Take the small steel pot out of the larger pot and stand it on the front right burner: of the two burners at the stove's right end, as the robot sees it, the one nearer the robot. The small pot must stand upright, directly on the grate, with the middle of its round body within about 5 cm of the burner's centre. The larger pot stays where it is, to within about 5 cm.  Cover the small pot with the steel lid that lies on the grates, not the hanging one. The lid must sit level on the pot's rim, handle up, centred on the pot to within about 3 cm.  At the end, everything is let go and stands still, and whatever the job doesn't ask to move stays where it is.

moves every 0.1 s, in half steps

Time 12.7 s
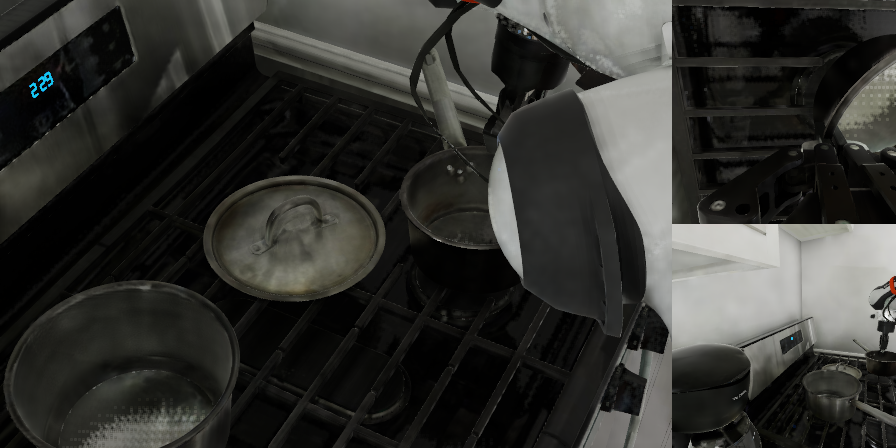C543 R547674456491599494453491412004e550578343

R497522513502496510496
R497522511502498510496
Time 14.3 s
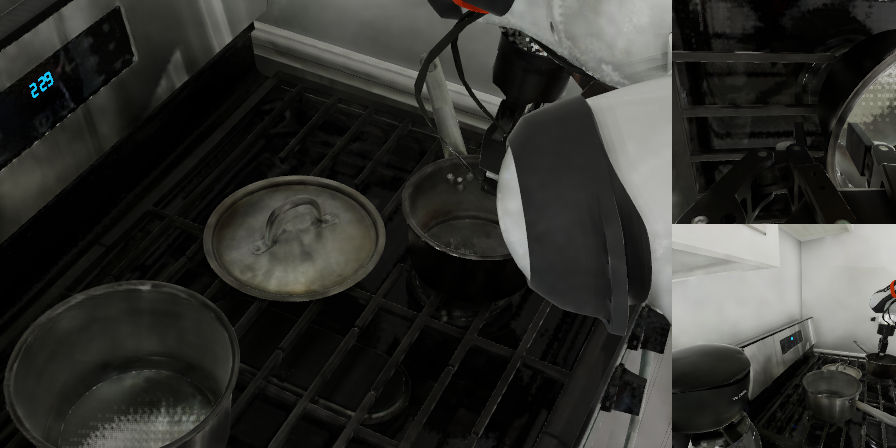C543 R546678458487599495454490412036e551580345

hold
hold
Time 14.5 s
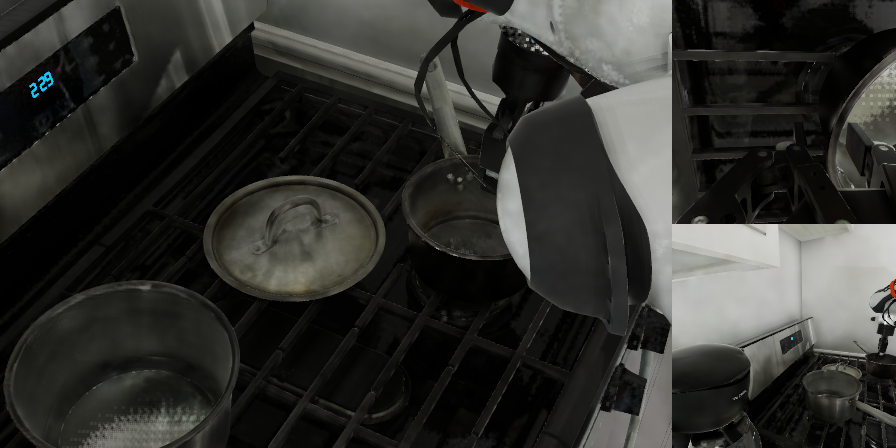C543 R546678458487599495454490412036e551580345

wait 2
R500456498
R500412498
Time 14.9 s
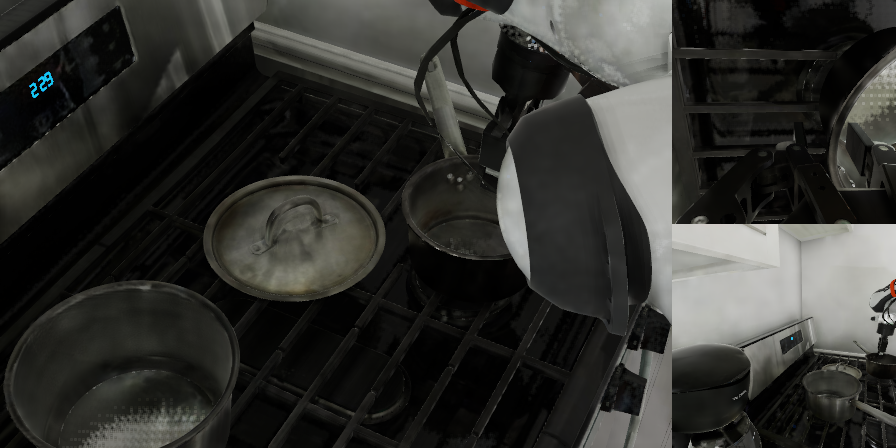C543 R546676459487599496454490412036e551580345

R482400492500488498500
R464402480499478496500
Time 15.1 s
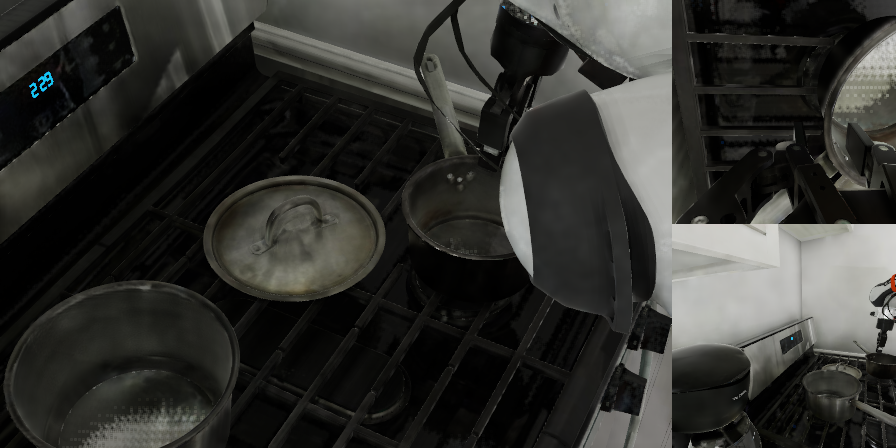C543 R544669460486599497457491410036e551578344

R443434471500466494500
R426464467500456492500
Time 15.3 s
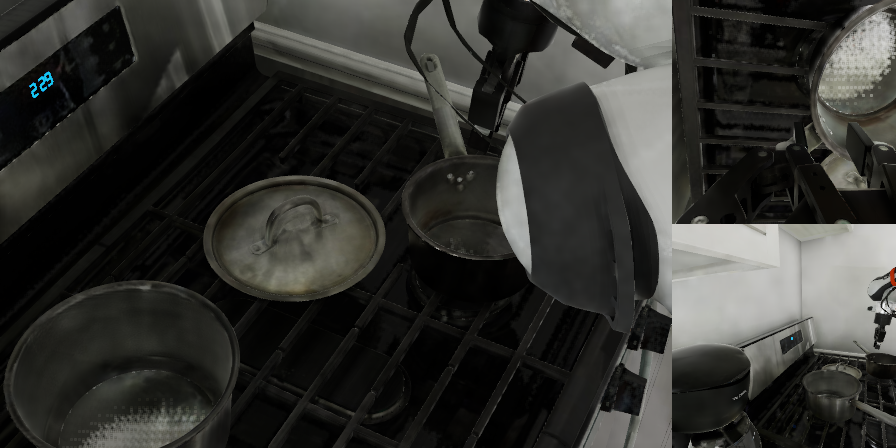C543 R540664459487599497464493407036e550576343

R416486464500452492500
R416494462499450490500
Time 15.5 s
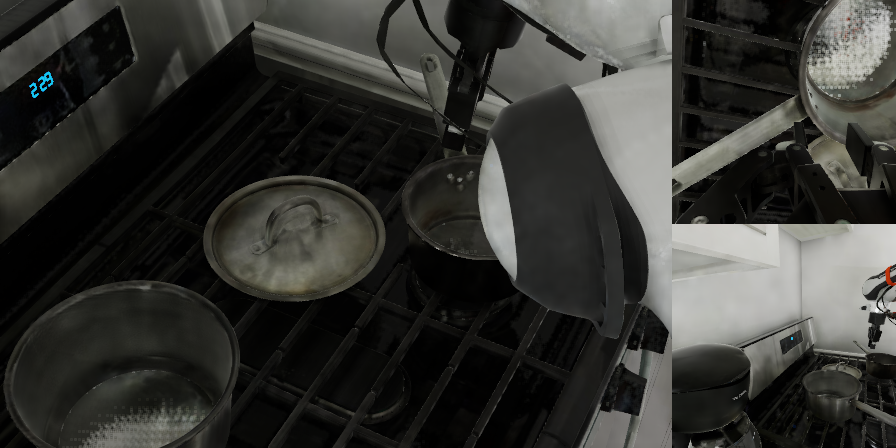C543 R532663458488599497476494403036e547576342

R420494463501448489500
R423492464502448491500
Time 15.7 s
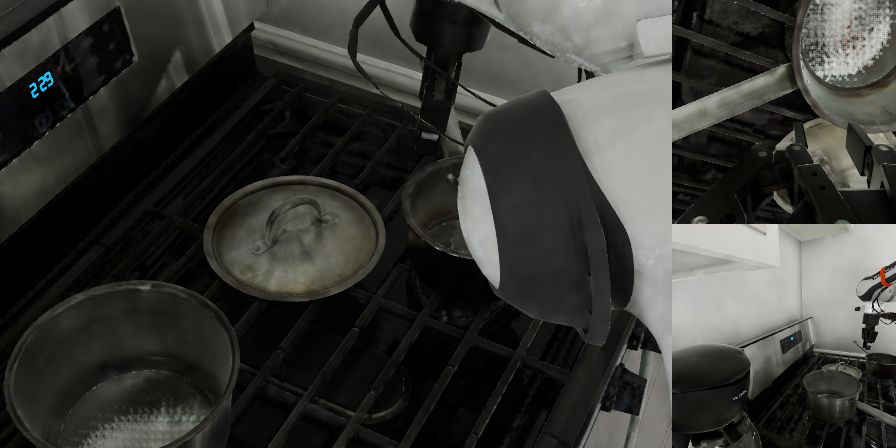C543 R525664456491599496488495401036e545576341

R423490466504448491505
R423488466504448491505
